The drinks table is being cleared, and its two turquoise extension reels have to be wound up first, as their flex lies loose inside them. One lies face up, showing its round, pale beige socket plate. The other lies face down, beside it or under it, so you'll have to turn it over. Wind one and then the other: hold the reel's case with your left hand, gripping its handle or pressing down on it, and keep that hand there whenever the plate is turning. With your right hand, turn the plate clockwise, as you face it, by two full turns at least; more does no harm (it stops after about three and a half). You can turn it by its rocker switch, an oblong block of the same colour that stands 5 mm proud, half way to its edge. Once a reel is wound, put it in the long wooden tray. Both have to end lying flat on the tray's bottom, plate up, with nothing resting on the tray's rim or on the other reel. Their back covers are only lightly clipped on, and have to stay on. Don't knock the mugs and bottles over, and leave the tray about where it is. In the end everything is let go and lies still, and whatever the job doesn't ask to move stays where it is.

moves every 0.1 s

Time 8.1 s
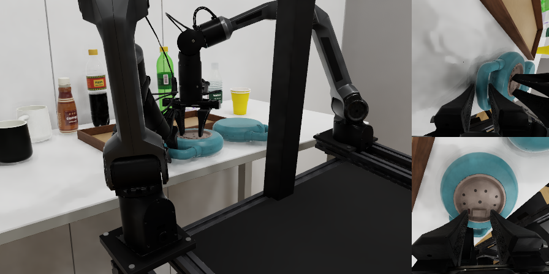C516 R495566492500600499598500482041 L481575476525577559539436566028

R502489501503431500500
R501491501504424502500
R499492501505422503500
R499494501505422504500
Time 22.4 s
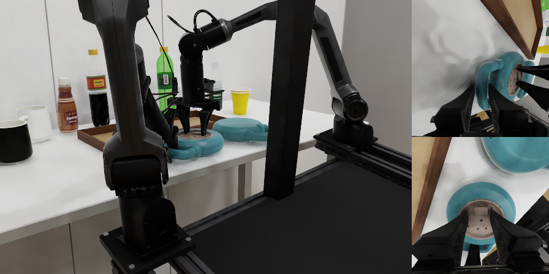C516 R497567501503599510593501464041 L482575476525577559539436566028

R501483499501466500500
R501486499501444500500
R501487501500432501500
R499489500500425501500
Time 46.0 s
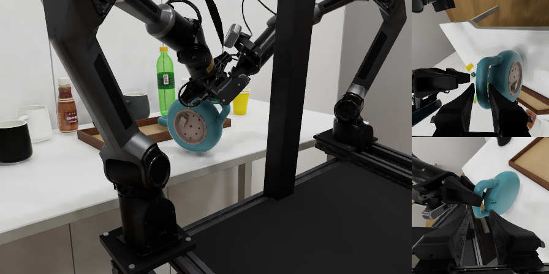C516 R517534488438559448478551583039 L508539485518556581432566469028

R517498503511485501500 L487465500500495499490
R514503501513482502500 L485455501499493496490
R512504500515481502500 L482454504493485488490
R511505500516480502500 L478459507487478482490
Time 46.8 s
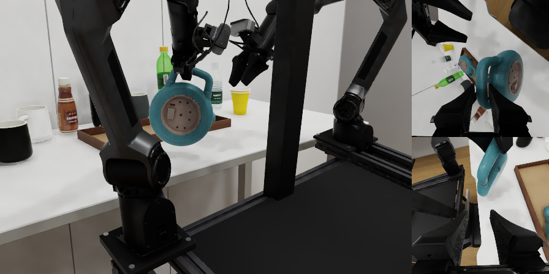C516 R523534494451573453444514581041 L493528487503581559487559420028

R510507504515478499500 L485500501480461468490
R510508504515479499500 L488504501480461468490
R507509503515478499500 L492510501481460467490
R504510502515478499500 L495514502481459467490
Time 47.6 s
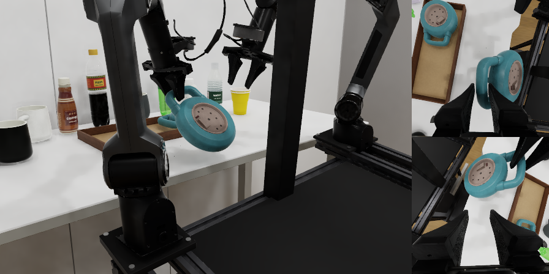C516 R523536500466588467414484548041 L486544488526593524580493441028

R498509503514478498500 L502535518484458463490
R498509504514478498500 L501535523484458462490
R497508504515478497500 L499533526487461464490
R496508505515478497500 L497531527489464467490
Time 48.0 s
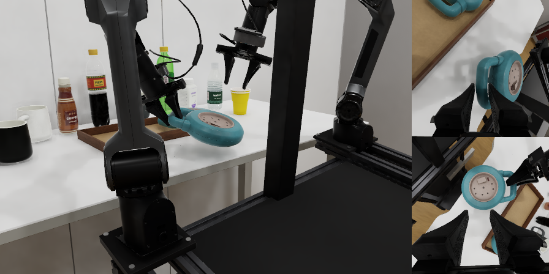C516 R521536503471593477406476523041 L484560493550584523587453485028

R495507505515478497500 L497525521493474476490
R495507505514478497500 L499520515497482484490
R493507505514478497500 L502516509500491491490
R492507505514479496500 L505515505501497495490
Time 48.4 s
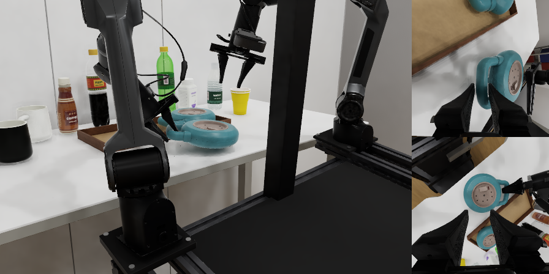C516 R518536507474596488404474496041 L482570498556578529580440505028

R490512501511482494500 L505514503501499497490
R487518497508485493500 L505513502501499497490
R485528491503490490500 L505506502502499497490
R484536486499495488500 L504505502
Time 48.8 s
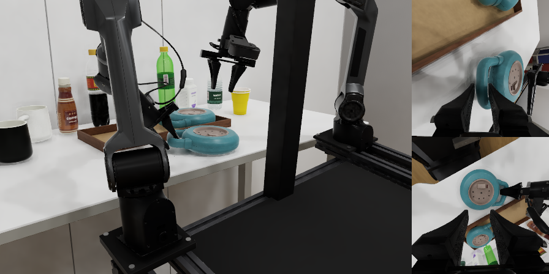C516 R513541507481598493404480479041 L482574498558576530578438506028

R485541482497497486500 L504503501
R486542481497498486500 L504502501
R488539481497499487500 L504501500
R491536482497500489500 L504501500
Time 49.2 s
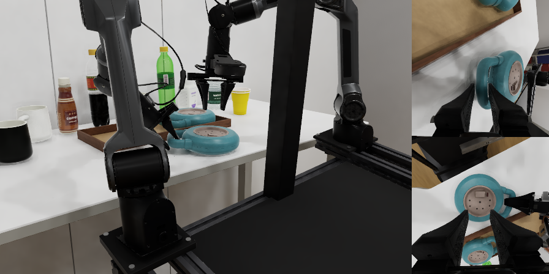C516 R508553503494599490403492477041 L482574498558575531578438505028

R495526486498500492500 L504501500
R498518489499500494500 L504501500
R500511491499500496500 L504501500
R502507493499501497500 L504500500
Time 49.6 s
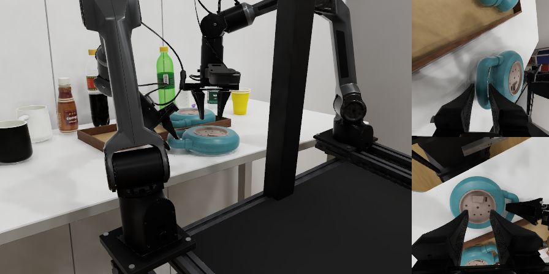C516 R506557501498599490403496477041 L482575498558575531578437506028

R503506494499501497500 L503500500
R503506494499501497500 L503500500
R503506494499500497500 L503500500
R503506494499500497500 L503500500
R503506494499500497500 L503500500
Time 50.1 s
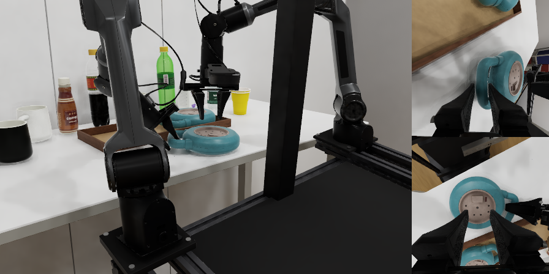C516 R506557501498599490403496477041 L483575498558575531578438506028

R503506494499500497500 L502500500
R503506494499500497500
R502505495
R502503497
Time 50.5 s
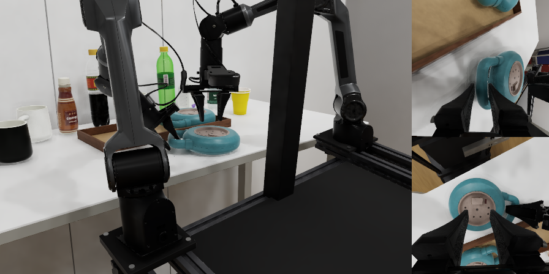C516 R506558500499599490403497477041 L483575498558575531578438506028

R501502498
R501501498
R501501498
R501501498
R501501498
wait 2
R503504498
R504508497499501499500
R505516495499503499500
R505524493499504499500
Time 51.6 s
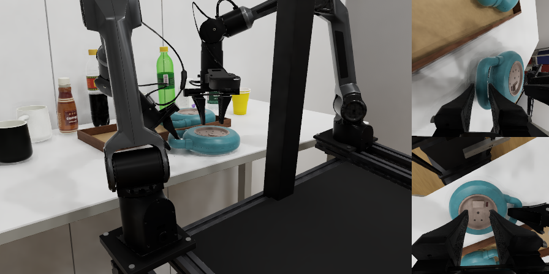C516 R507561499501599489402498478041 L483575499558575531578438505028

R504527495499503499500
R503526497
R502519499
R502512500
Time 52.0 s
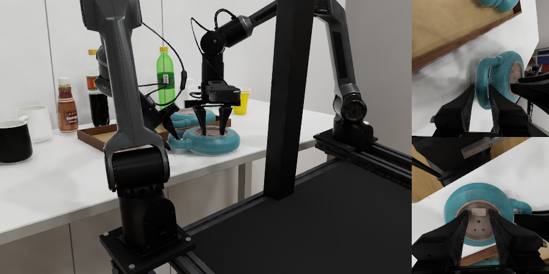C516 R507567498501599488402498480041 L483575499558575531578438506028

R502508500500500500473
R502508500500500500473
R504508500500500499484
R503507500500500499489
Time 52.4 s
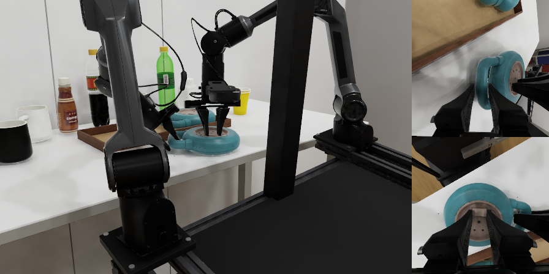C516 R507568497500599488402498481026 L483575498558575531578438506028

R503507500500500499489
R503507500500500499489
R500504500500516500490
R497500500500533500490
R494500502499552500490
R493500504499563500490
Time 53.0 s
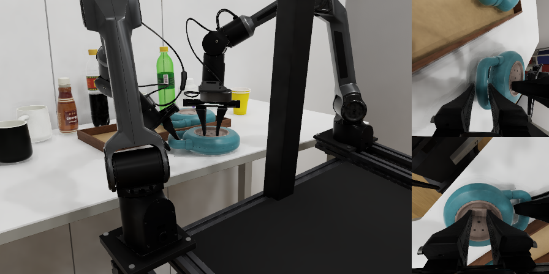C516 R506567498495599488402497518026 L483575499558575531578438505028

R493501506499569500490
R494501507498572499490
R495501509498572499490
R497500510498572499490
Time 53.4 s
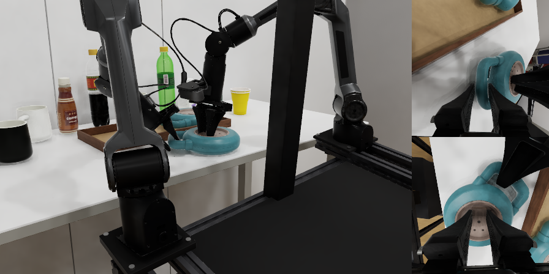C516 R503567500488599494443498582026 L483575498558576531578438505028

R500501511498572498490
R503501511498573498490
R505502511498573498490
R507502511498573498490
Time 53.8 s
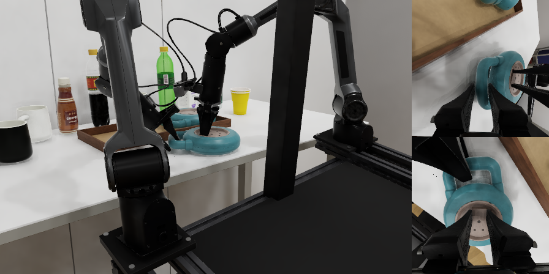C516 R503567503486599503519500598026 L483575498558576531578438505027

R508502510498573498490
R509502509498573498490
R511502507498573498490
R512502505498573499490 L499498501
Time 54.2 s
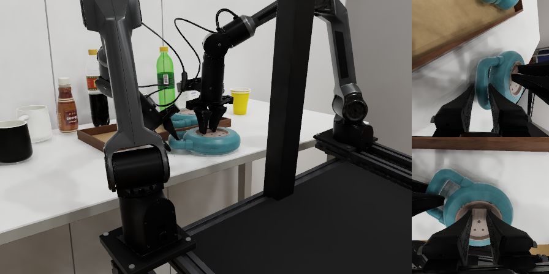C516 R505567505492599510584501554026 L483575498558576531578438506027

R513502503498574499490 L499498501
R513502500498574498490
R512502498498567498490
R510502497498560499490
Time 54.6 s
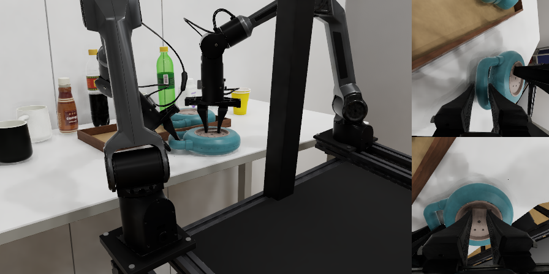C516 R509568506501599512598501480026 L483575498558576530578438505027

R506492498498538499517
R502481499499519500517
R499481500500488500512
R500484502502464500500 L498500501
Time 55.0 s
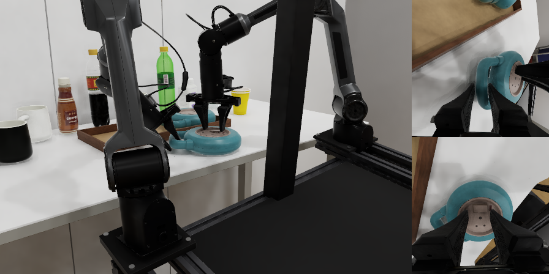C516 R509565504503600509593500464041 L483575498558576530579438504027

R500487504502443501500 L498500501
R501490504502431501500 L498500501
R501494504501424500500 L498500501
R500495504501422500500 L498500501
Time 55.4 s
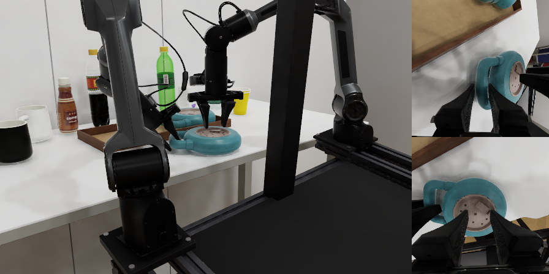C516 R510563504497600508593500537041 L483575498558576530579438504027

R500496504500422500500 L498500501
R500496505500423499500 L498500501
R500498505500422497500 L498500501
R501499504501422496500
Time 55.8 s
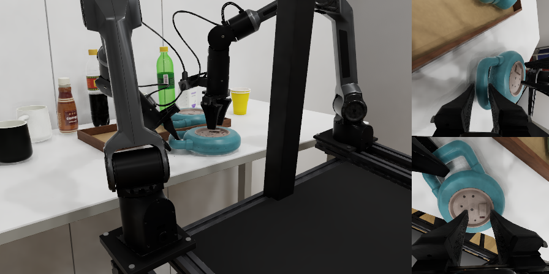C516 R510564505496600502531500595041 L483575498558576530579438504027

R501500504502422496500
R501501504502422496500
R499501505503422497500
R498501506504422498500
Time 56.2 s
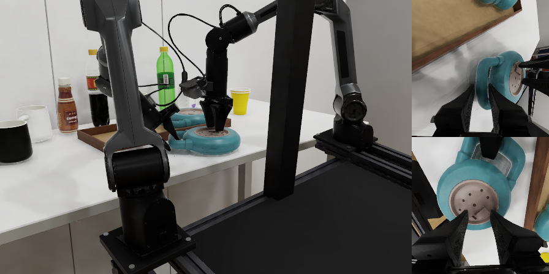C516 R509565505499600500447499585041 L483575498558576531579438504027

R499503505504430499500
R500504505503437500500
R500507505502460500500
R501511506502479500500
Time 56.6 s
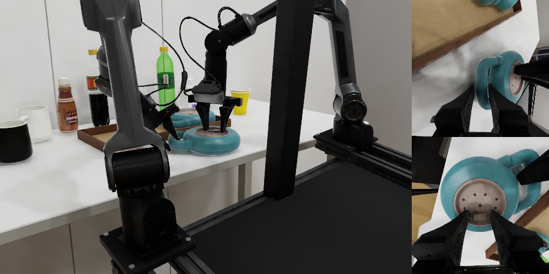C516 R509567505499600500407499537041 L483575498558576531579438505027

R501510506501493500500
R501508506
R502507505501499500472
R502506506501500499472
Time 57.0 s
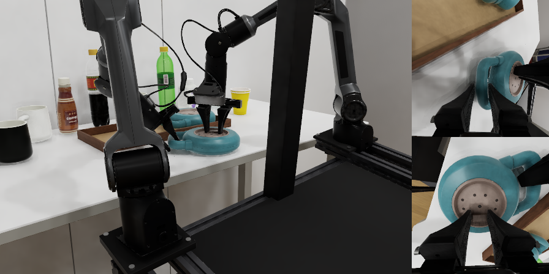C516 R508568506497600501406497534028 L483576498558576530578438506028

R504506505501500498484
R504506505501500498489
R504506505501500498489
R504506505501500498489
R504506505
R503506504
R503506504
R504506504
R504506504
R503506504
R504506504
R504506504
R504506504
R503506504
R503506504
R504506504
R504506504
R506503503500517498490
R509501501500535498490
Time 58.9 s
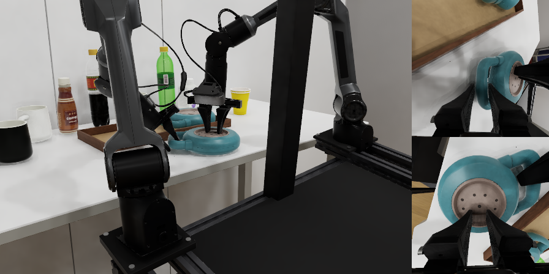C516 R508568506497600501409497541026 L483576498558576530578438506028

R512502498499557498490
R513502496499570498490
R511502492498578498490
R510502489497580498490
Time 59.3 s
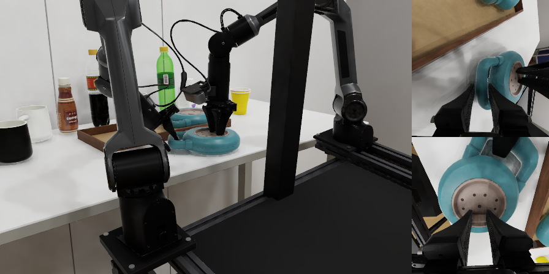C516 R511568504498600501460498592026 L483575498558576531578438506028

R506502488497581498490
R503503488498581498490
R500503488497581498490
R497503488497581498490
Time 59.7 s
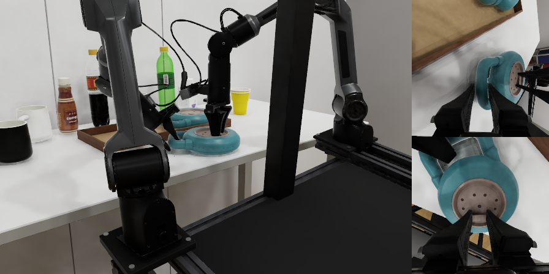C516 R511568500498600501545500589026 L483575499558576531579438505028

R495503489497580498490
R493503490497580498490
R491503494497580498490
R490502496497580498490
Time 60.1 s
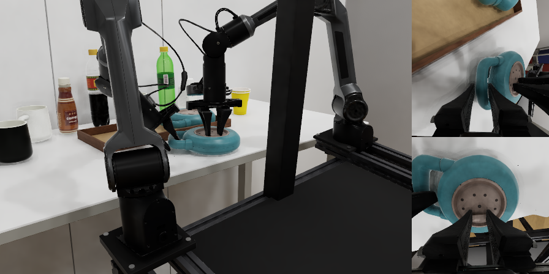C516 R508568497499600500598501521026 L483575499558576531579438505028

R490503499497573498490
R491503501497565498490
R495493499498541499517
R499483497499521500517
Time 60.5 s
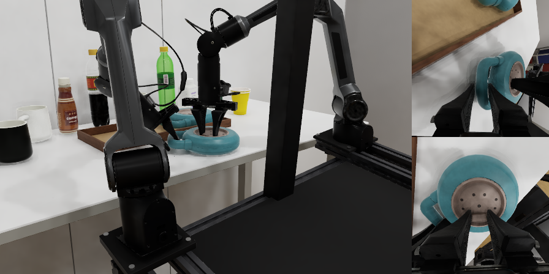C516 R505567497499600499591501458035 L483575499558576531579438504027

R500482497500488500512
R500482500501464500500
R501484500503442501500 L497502499
R501487500504430501500 L497502499
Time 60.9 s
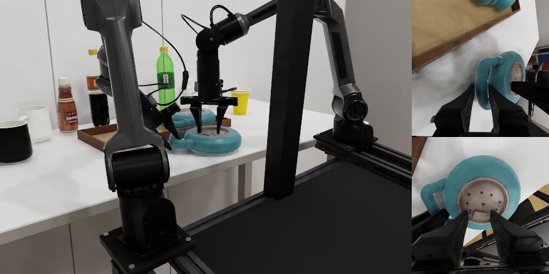C516 R506565497500600499600500494041 L483575498558575531579438503027

R500489501505423502500 L497502500
R499491502506421502500 L497502500
R500492502506421503500 L497502499
R500493502506421505500 L497502499
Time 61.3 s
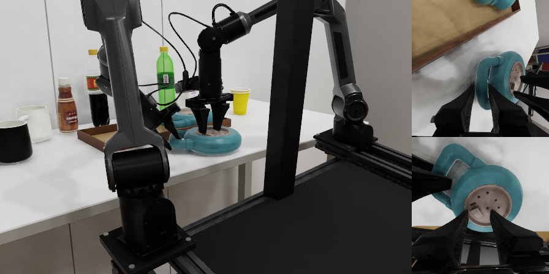C516 R507565497499600501570500572041 L483575498558575531579438503027

R500494502505421506500 L497502499
R498494502504422507500 L497502499
R498495503503422508500 L497502499
R498496503502422508500 L498502499
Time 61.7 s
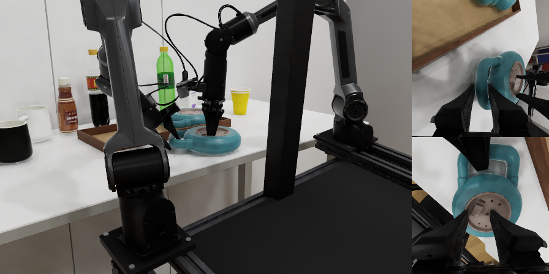C516 R507566498493600499488500599041 L483575499558575531578438504027

R498497503500422506500 L499502499
R498498502500422504500
R498499501500429503500
R498500501500436503500
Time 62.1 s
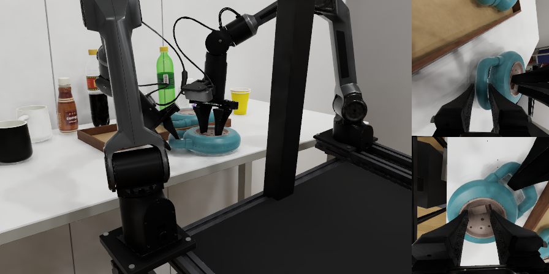C516 R506567498494599491418500558041 L483575498558576531579438504027

R498503501500460502500
R498508501500480502500
R498507500499494501500
R499507500
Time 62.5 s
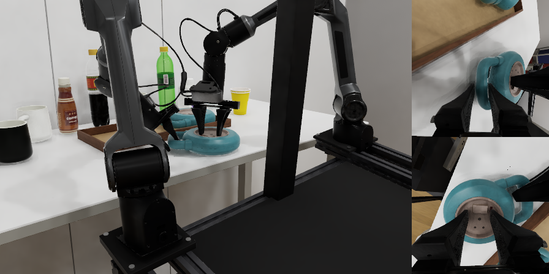C516 R506568498494599490407498535041 L482575498558576531578438505027

R499507500499499500473
R499507500500499500473
R502507499500500499484
R501506500500500499489
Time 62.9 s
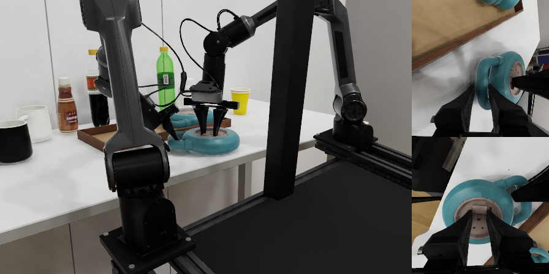C516 R505568499494599489406498535026 L482575498558576531578438506028

R501506500500500499489
R501506500500500499489
R498503501500517500490
R496500503500535500490
R496501503500531500490
R497501502500519500490
